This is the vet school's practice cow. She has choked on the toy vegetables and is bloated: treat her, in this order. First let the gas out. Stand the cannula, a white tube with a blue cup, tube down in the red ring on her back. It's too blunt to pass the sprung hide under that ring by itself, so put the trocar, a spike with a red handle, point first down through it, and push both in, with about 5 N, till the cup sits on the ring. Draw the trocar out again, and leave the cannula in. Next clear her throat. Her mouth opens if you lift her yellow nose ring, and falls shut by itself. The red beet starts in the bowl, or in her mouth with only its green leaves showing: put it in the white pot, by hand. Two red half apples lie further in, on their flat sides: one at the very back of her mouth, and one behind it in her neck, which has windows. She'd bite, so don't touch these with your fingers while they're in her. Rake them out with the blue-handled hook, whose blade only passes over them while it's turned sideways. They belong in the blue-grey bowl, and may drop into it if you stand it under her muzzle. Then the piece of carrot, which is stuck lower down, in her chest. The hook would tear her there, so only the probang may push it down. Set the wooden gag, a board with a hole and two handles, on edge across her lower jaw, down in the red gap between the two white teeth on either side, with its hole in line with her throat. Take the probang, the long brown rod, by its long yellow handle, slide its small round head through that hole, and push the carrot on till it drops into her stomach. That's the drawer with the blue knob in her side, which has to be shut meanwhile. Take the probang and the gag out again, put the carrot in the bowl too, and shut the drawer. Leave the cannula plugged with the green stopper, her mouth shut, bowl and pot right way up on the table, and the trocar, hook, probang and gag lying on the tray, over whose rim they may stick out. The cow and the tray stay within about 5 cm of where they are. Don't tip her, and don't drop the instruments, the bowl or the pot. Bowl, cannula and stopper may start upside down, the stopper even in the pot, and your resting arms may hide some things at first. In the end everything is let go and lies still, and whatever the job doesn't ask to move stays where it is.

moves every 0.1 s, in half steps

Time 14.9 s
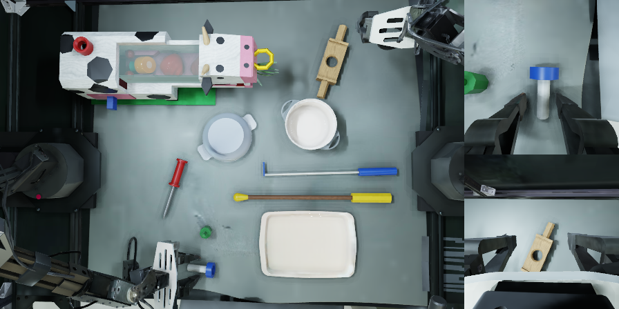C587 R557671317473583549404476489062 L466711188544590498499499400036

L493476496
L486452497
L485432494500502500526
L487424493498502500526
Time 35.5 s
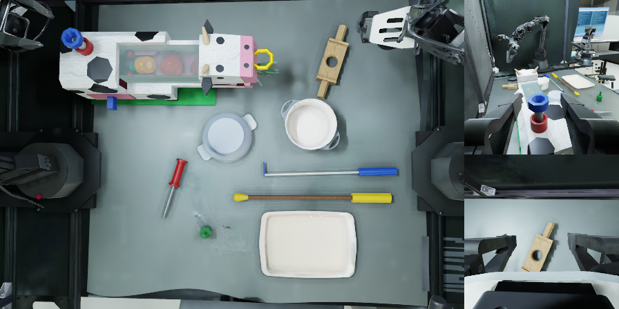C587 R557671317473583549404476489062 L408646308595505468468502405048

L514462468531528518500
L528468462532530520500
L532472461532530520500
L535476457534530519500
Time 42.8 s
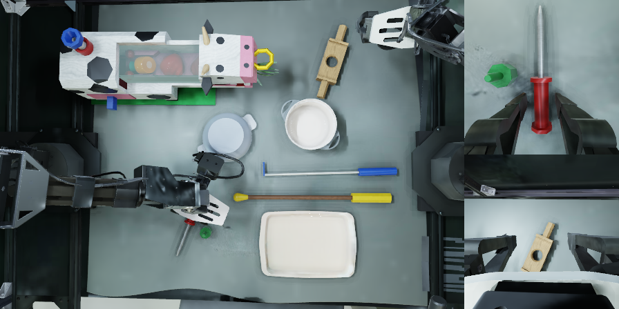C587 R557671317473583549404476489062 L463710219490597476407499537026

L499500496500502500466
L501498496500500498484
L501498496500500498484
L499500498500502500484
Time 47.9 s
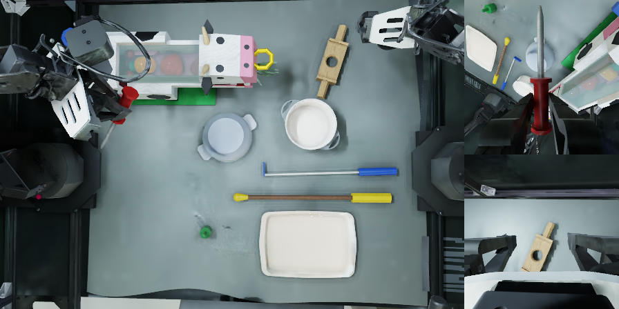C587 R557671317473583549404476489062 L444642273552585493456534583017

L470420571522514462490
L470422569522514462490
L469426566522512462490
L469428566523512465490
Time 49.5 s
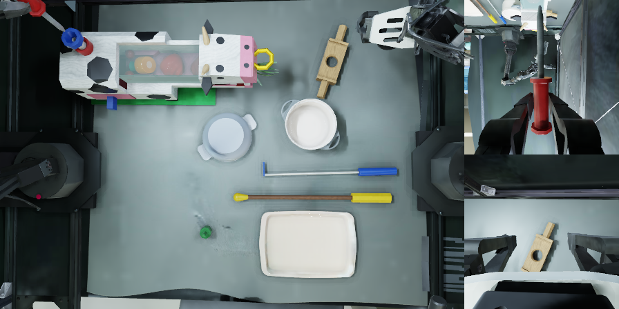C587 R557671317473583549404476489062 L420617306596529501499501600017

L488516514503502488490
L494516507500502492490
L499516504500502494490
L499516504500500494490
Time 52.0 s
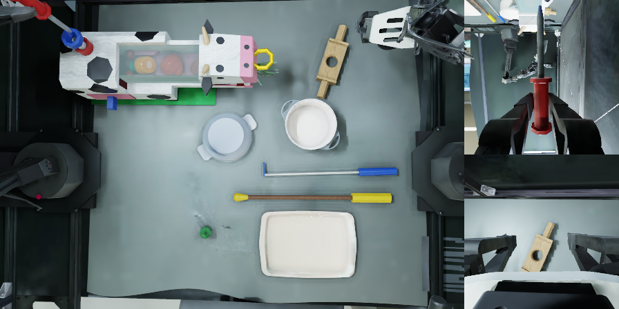C587 R557671317473583549404476489062 L419622307597524500500500600017

hold
hold
L495506497501500502490
L489512493501500504490
L488514491
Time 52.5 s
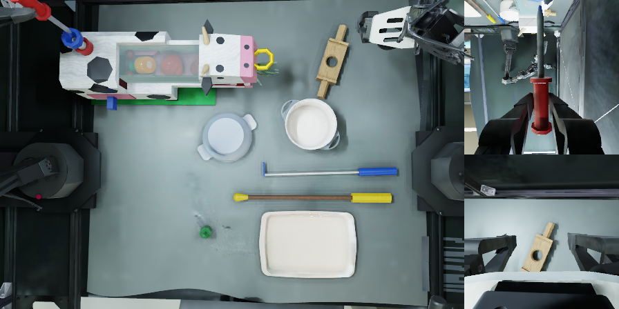C587 R557671317473583549404476489062 L418624307597525501499500600017

L489516493
L495520497499500504490
L499520498
L499522498
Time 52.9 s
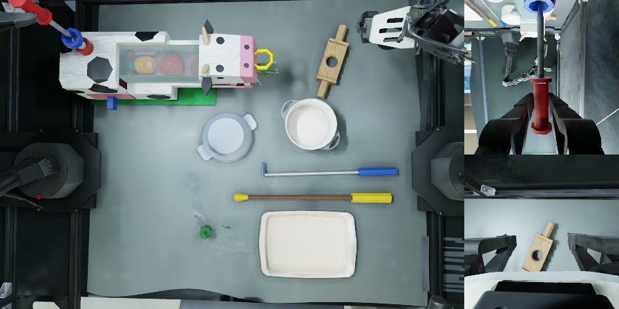C587 R557671317473583549404476489062 L417627307597526501500500600017

L499522498
L498522500
L498524500
L498524500
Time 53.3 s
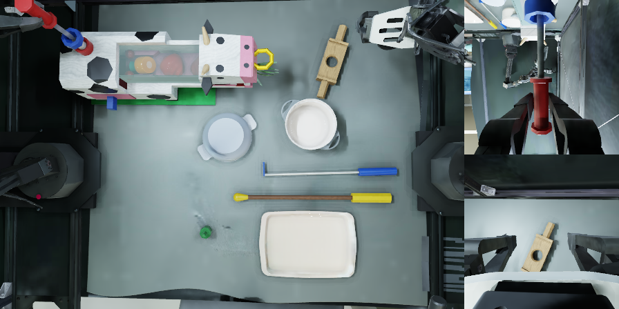C587 R557671317473583549404476489062 L417630307597526500500500600017

L498524500
L499524498
L498524500
L498524500
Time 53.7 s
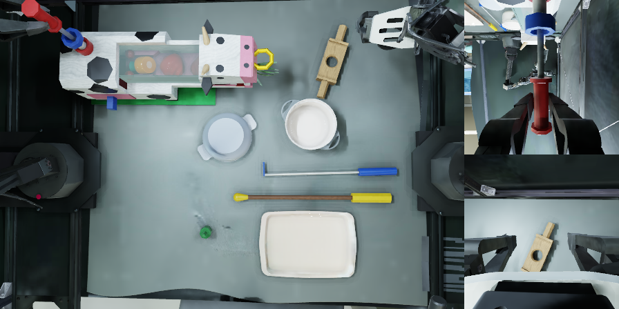C587 R557671317473583549404476489062 L417634307597526500500500600017

L498524500
L498524500
L498524500
L498524500
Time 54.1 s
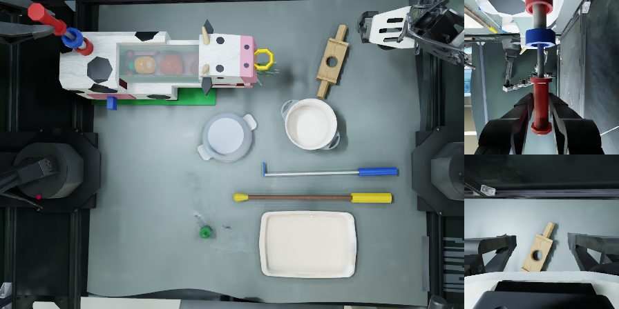C587 R557671317473583549404476489062 L417638307597526501499499600017

L498526500
L499524498
L499524498
L498524500
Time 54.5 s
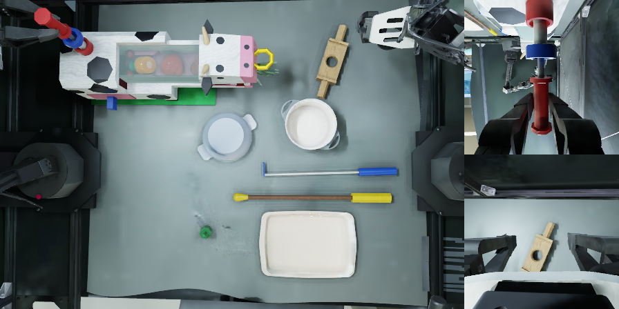C587 R557671317473583549404476489062 L417642307597526501499499600017

L499524498
L499524498
L499524498
L496526499
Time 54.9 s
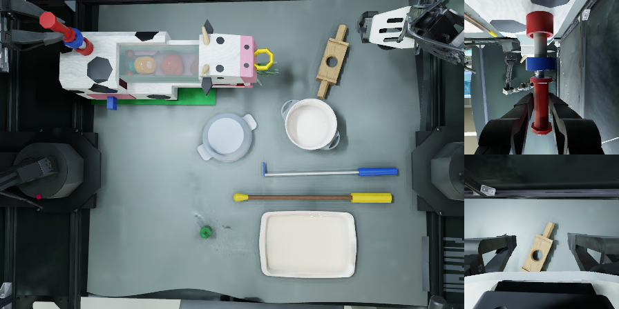C587 R557671317473583549404476489062 L417645307597525501499499600017

L499526498
L499526498
L499526498
L497526497
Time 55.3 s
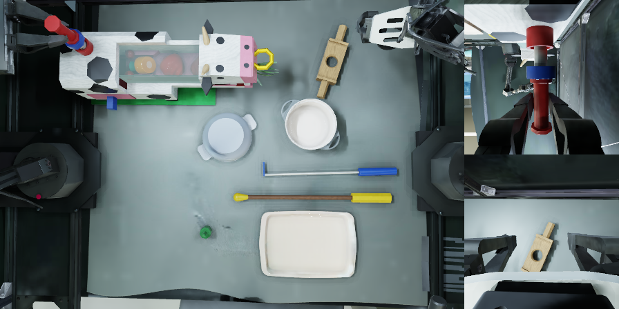C587 R557671317473583549404476489062 L417648307597525501499499600017

L499530496
L499528498
L499526498
L499522496
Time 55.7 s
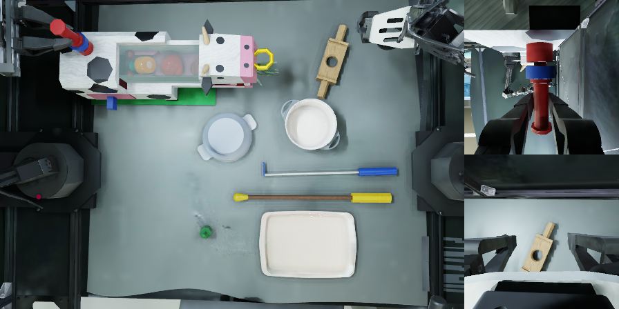C587 R557671317473583549404476489062 L417653307597525501499499600017

L499522496
L499520496
L499522496
L499518496
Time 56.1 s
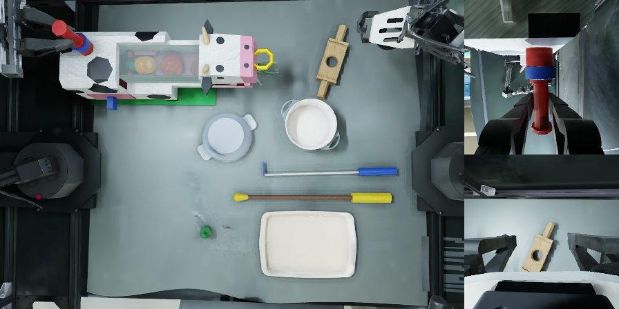C587 R557671317473583549404476489062 L417653307597524502499498600017

L499514498
L499514498
L499514498
L499516498
L499516496
L499516496497502505490
L499516496497502505490
L497516497
L497516495
L498492500499502504490
L498470501501500504490
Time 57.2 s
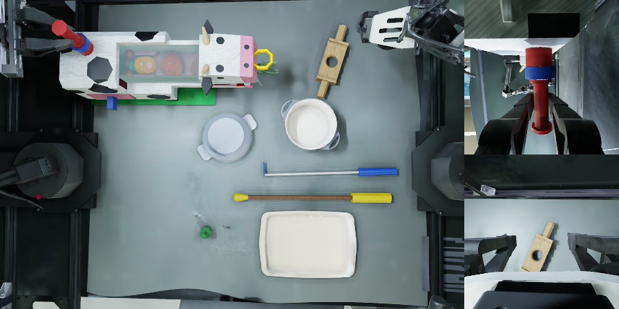C587 R557671317473583549404476489062 L417653307597524502498499600017

L498454501
L500440502
L500426502
L501416502
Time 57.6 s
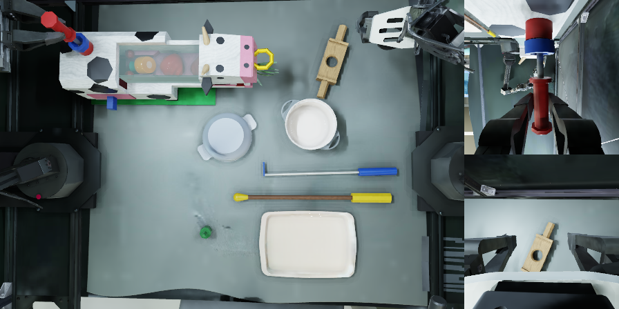C587 R557671317473583549404476489062 L417644307597525502498501600017

L502406500506502501490
L504400501508502500490
L516406492514510501490
L529414483518518502490
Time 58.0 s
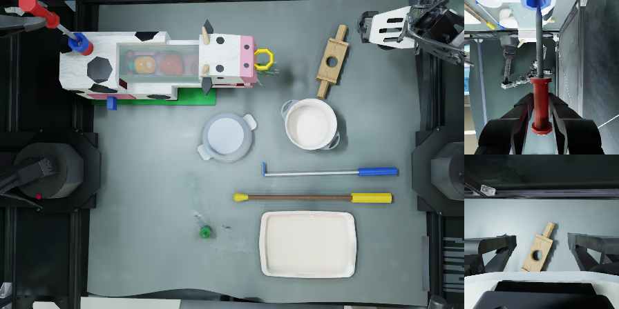C587 R557671317473583549404476489062 L418630307597525500500498600017

L545434470523528506490
L553450462527532507490
L561468455530536505490
L561478453530536505490
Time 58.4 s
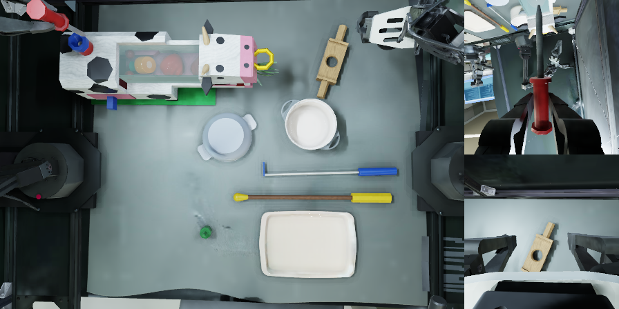C587 R557671317473583549404476489062 L426624301595528486519484597017

L562488451530538505490
L559492453530536505490
L559500453530536505490
L559504453530536505490
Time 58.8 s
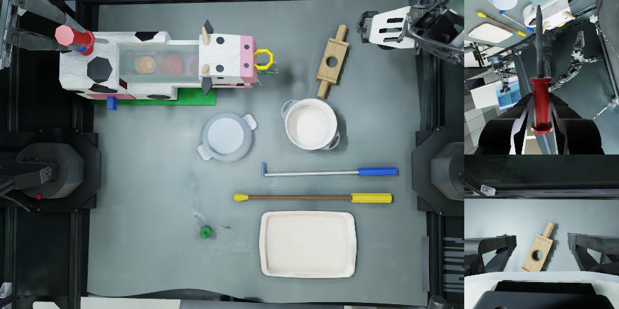C587 R557671317473583549404476489062 L437624293589534470540470587017

L561506453530536505490
L562508451530536505490
L560512451530536503490
L560514451530536503490
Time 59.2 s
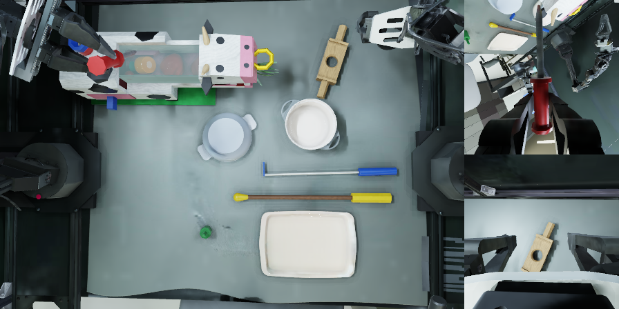C587 R557671317473583549404476489062 L447627285581541458558458570017

L558516450530536503490
L558516449530536503490
L558516449531536501490
L561518447529536501490
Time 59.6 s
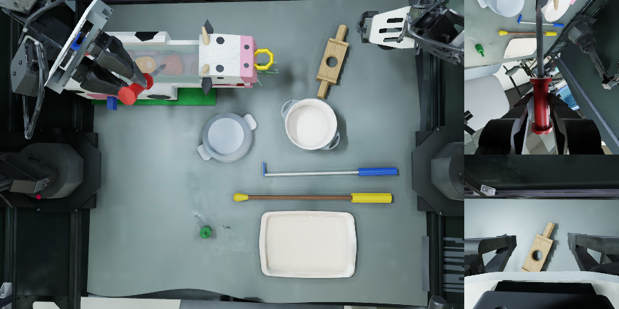C587 R557671317473583549404476489062 L457631276570550448572449547017

L561520447531534501490
L559520445531534499490
L539508466521522499490
L534508469519520499490
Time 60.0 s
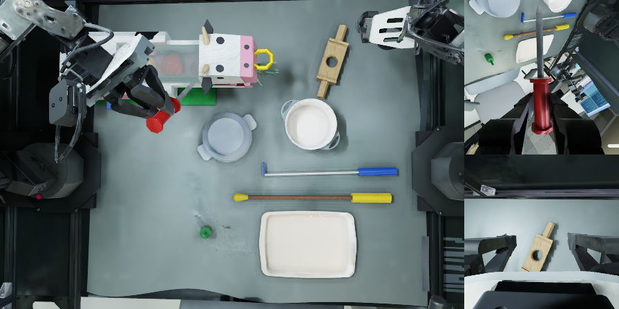C587 R557671317473583549404476489062 L465636267560557444579444526017

L533506473519518499490
L535508466521522499490
L525500475515514498490
L521498483511512497490
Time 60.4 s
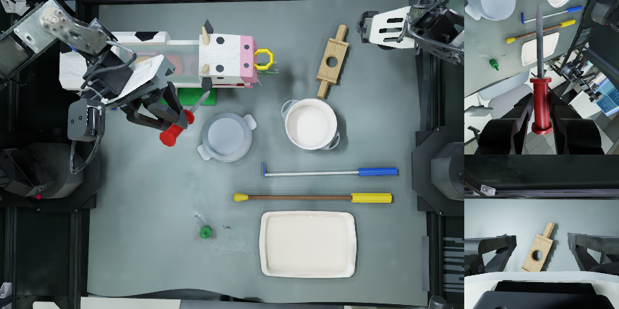C587 R557671317473583549404476489062 L470638263554562443581442513017

L518498486511510499490
L520498484511510499490
L516498483511510499490
L516496485509508496490
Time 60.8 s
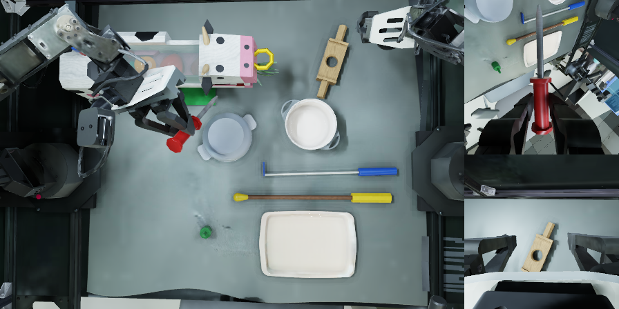C587 R557671317473583549404476489062 L472640260550564443581442506017

L513496489509506498490
L515494489509506498490
L514494487509508498490
L510492492507506498490
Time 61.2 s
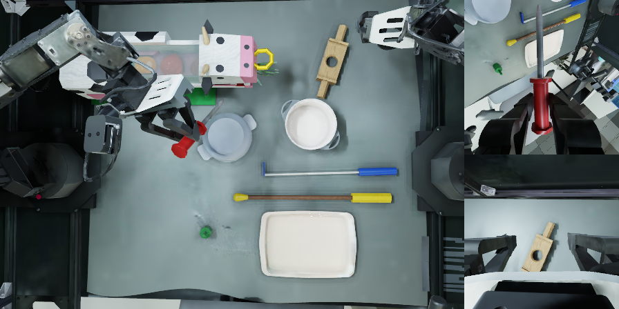C587 R557671317473583549404476489062 L474641258548566442581442501017

L507490498505502497490
L504488499
L504488501
L504488499
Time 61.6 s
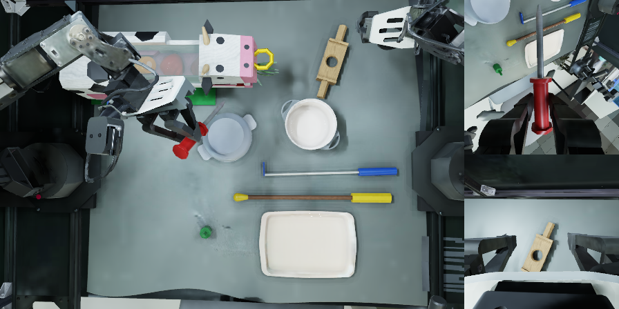C587 R557671317473583549404476489062 L474641258548566443581442501017

L502488499
L502488499
L502488499
L502486499
L502488499
L502488500
L502488499
L502488499
L502488500
L502488499
L502488499
L502488499
L502488499
L502488499
L502488499
L502488499
L500492500
L500494500
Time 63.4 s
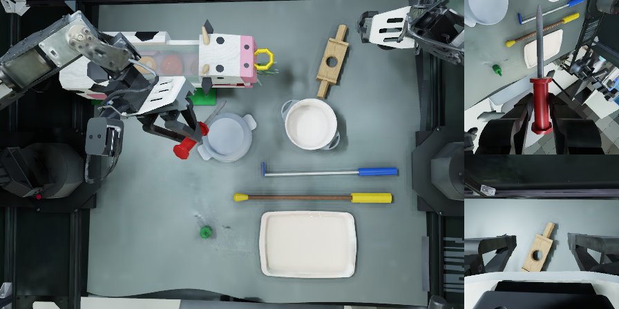C587 R557671317473583549404476489062 L475640258548567443581441500017

L500496500
L500494500
L498494500
L518502478509512498490
L536510453515524498490
L534512455515524498490
L536522453517524498490
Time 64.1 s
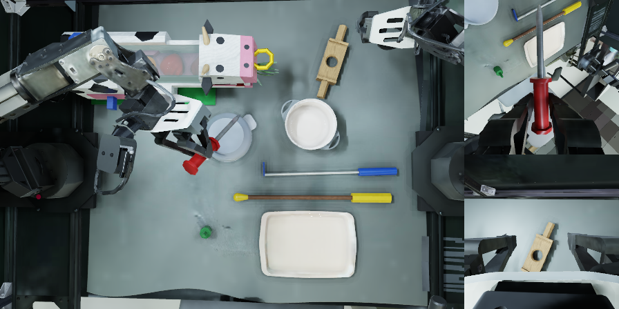C587 R557671317473583549404476489062 L479641251542570443579441486017

L542528457521524497490
L533522465517520498490
L535524459519522499490
L541528459523524498490
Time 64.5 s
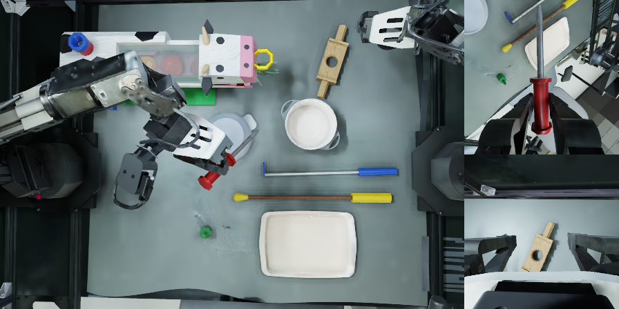C587 R557671317473583549404476489062 L486646245536576446575442469017

L533526467519520499490
L533524459519522497490
L539530458522524495490
L531524467517520496490
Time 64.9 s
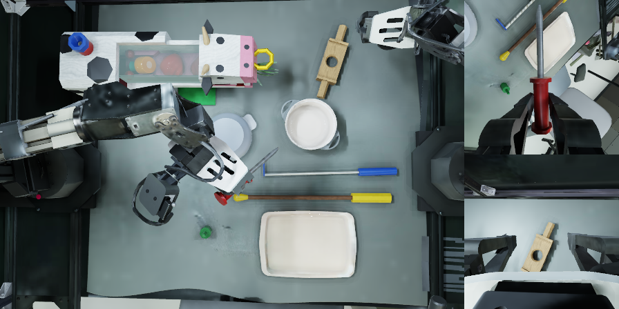C587 R557671317473583549404476489062 L492651237530582451569446452017

L533526459519522497490
L540528456524524496490
L531524467517520496490
L531526458519522497490
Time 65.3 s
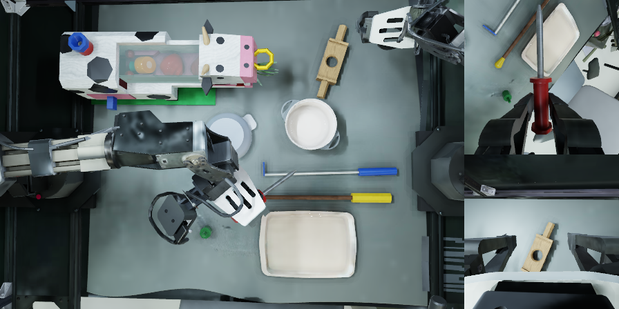C587 R557671317473583549404476489062 L497655230525587457560451437017

L537530458522524493490
L529524466518518494490
L529524458520522495490
L535530457524526494490
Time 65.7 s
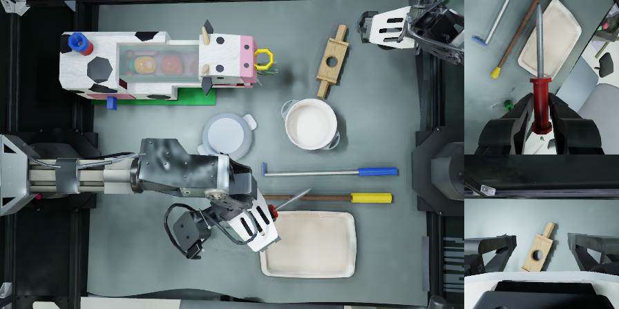C587 R557671317473583549404476489062 L503661223522591464550458424017

L530524470520520495490
L529524460520522493490
L535530457523524491490
L528524470518518494490
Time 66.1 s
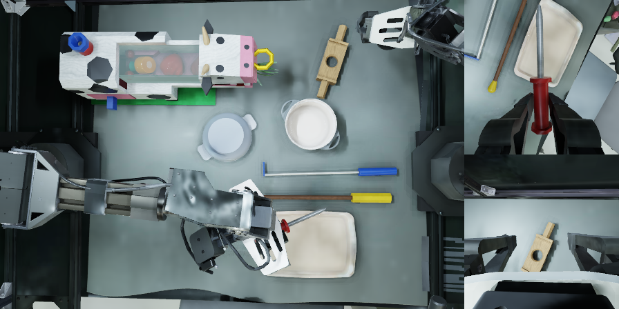C587 R557671317473583549404476489062 L508667216520594472538466414017

L528524462520522493490
L532530461523524491490
L528526472518518492490
L526530461518520492490
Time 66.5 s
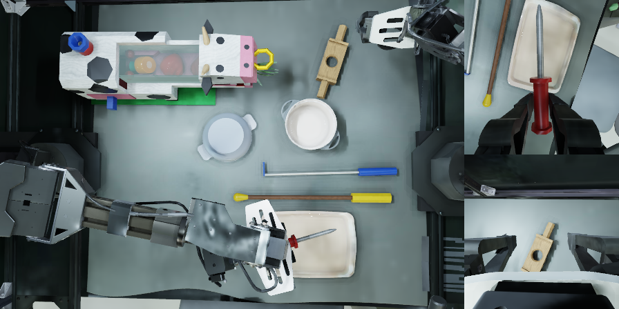C587 R557671317473583549404476489062 L513673208519596480526475406017

L532534463523524491490
L528530470521520491490
L525536465519520490490
L529540466519522488490
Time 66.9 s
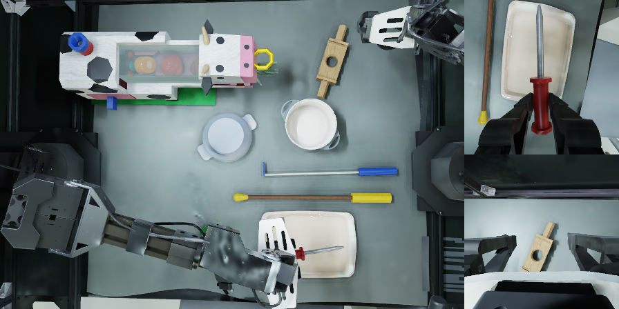C587 R557671317473583549404476489062 L518681202521597489513486402017

L526542469519520490490
L521548472518518492490
L521554474516518492490
L518544484512514493490
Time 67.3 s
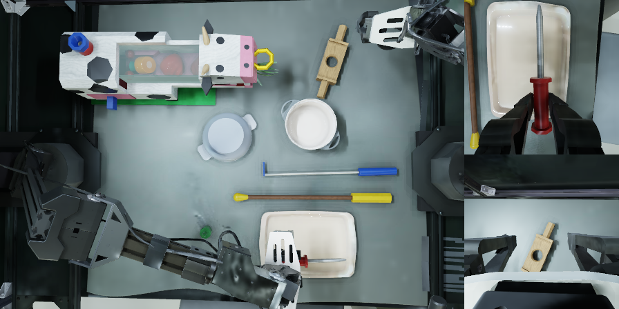C587 R557671317473583549404476489062 L521692196523597496501495400017

L512538495507508496490
L506534501505504497490
L503534505
L498536508
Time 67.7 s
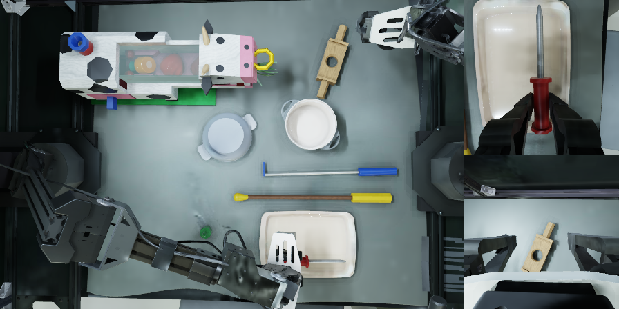C587 R557671317473583549404476489062 L522699195524597496499497400017

L496528507
L496524507
L497518505
L497510505
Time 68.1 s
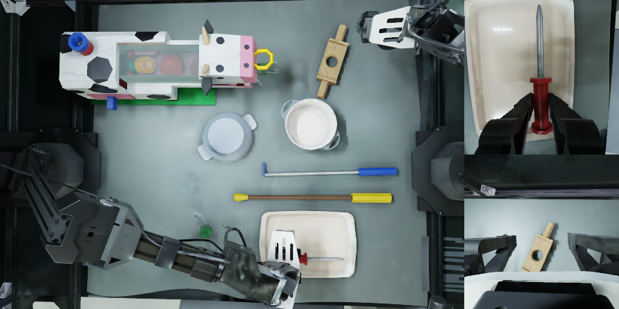C587 R557671317473583549404476489062 L522704195524597497499497400017

L497510505
L497512505
L496514507
L496508507502500499514
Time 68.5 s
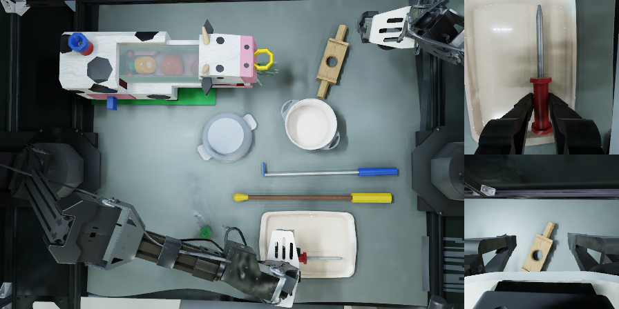C587 R557671317473583549404476489062 L522706195524597497499497400017

L496502507502500499514
L496498507502500500511
L496496507
L496496507
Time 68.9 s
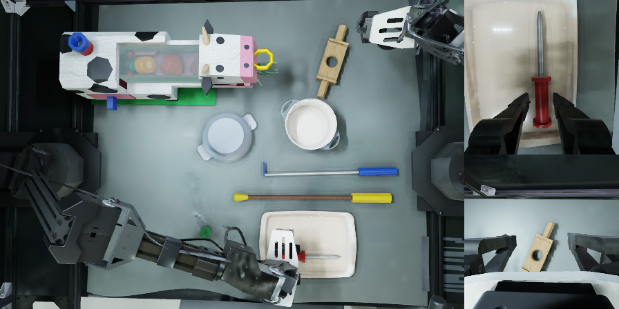C587 R557671317473583549404476489062 L522707195524597497499497400029

L498496508
L498494508
L500494510
L499496512
L499496512
L497496512
L498494510
L498496510
L498496510
L498496510
L498496510
L498496510
L498494510
L500492508
L502490507
